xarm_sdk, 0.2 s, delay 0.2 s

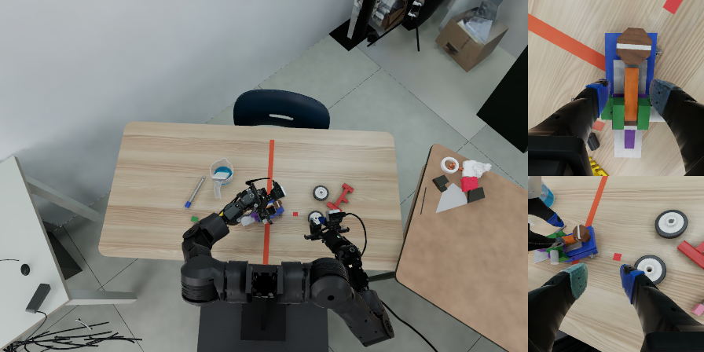R 223 -175 171, 71 38 -60, 23 -92 -31, 29. L 297 -9 84, 16 -32 -93, -91 -42 -1, 36. Camera -41 -6 1324, 35 1 -94, 2 -100 -1
right.set_servo_cartesian([222.8, -174.8, 171.1, -152.5, -47.6, -7.0])
right.set_gripper_position(270)
left.set_servo_cartesian([296.9, -9.2, 83.7, -179.3, -21.1, -65.1])
left.set_gripper_position(334)

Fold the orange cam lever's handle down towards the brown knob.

right.set_servo_cartesian([222.8, -174.6, 171.2, -152.5, -47.5, -7.0])
right.set_gripper_position(277)
left.set_servo_cartesian([296.6, -14.9, 73.3, -180.0, -20.9, -65.0])
left.set_gripper_position(340)
